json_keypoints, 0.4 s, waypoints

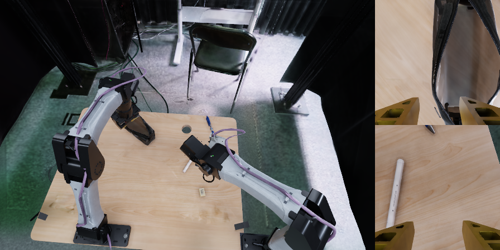R 276 -77 118, 40 -15 -90, -29 -96 3, 44. L 420 284 123, 5 17 -98, 79 -61 -7, 37. Camera 24 11 828, 50 2 -87, 7 -100 2
{"right": {"points": [227.5, -59.9, 226.8, 285.0, -46.8, 117.6, 266.6, -108.0, 119.3]}, "left": {"points": [414.1, 263.5, 240.6, 442.3, 266.8, 120.7, 397.5, 301.3, 124.5]}}

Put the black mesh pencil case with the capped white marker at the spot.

{"right": {"points": [233.2, 35.3, 173.6, 300.2, 36.4, 69.1, 270.7, -20.0, 69.0]}, "left": {"points": [409.1, 263.4, 245.8, 433.5, 270.5, 125.2, 388.7, 303.7, 131.1]}}
